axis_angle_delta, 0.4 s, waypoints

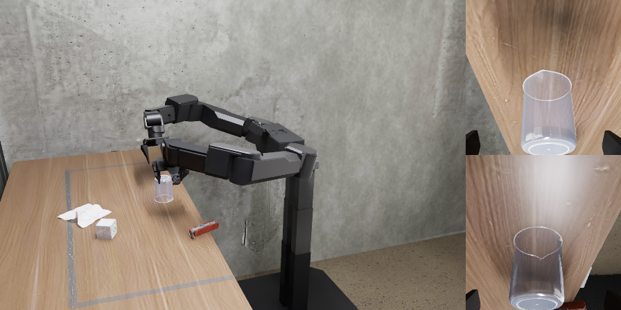R 599 -116 133, -1 43 -90, -100 -1 0, 80. L 596 99 130, 0 -42 -91, 100 -1 0, 79. Base. Camera 900 1710 819, -31 -89 -34, -95 33 0

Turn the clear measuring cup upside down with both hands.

right position: 0.1 -0.2 0.0; rotation: -0.22 -0.29 -0.93 0.2; gripper: 8.0
left position: 0.1 0.2 0.0; rotation: -0.52 -0.04 0.85 0.4; gripper: 8.0
base: 0.0 0.0 0.0
